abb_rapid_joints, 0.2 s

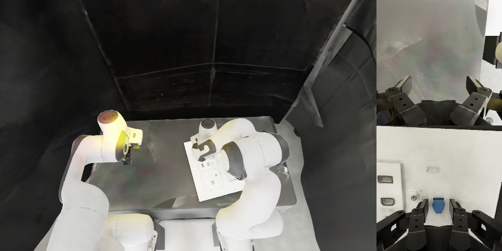R joints -3 17 15 -143 -13 159 -125, 449 -137 28, 0 0 -100, 97 23 0, 35. L joints 0 -41 -1 -153 1 112 45, 331 248 311, 1 2 -100, -100 3 -1, 85. Camera -85 -27 1222, 52 -1 -85, -5 -100 -2
T_ROB_R: MoveAbsJ [-2.9,17.2,15.1,-143.4,-13.3,159.2,-124.5], vmax, fine, tool0;
T_ROB_R: g_MoveTo 34.6;
T_ROB_L: MoveAbsJ [-0.3,-41.4,-1.0,-152.7,0.6,111.8,45.2], vmax, fine, tool0;
T_ROB_L: g_MoveTo 84.9;

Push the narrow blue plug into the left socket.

T_ROB_R: g_MoveTo 0.4;
